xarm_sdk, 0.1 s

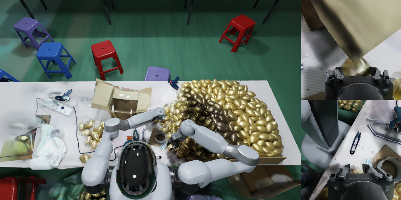R 253 -177 134, -19 37 -91, 89 45 0, 31. L 567 -67 17, 35 12 -93, 78 -59 21, 68. Camera -98 -47 1413, 52 0 -85, -1 -100 -1
right.set_servo_cartesian([253.5, -177.1, 134.0, -179.9, -24.2, 116.7])
right.set_gripper_position(262)
left.set_servo_cartesian([566.9, -66.8, 16.7, 167.1, -17.4, 56.8])
left.set_gripper_position(565)

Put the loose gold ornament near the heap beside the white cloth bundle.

right.set_servo_cartesian([253.3, -177.1, 133.9, -179.9, -24.2, 116.7])
right.set_gripper_position(253)
left.set_servo_cartesian([544.4, -64.9, 39.8, 167.2, -17.5, 56.9])
left.set_gripper_position(299)
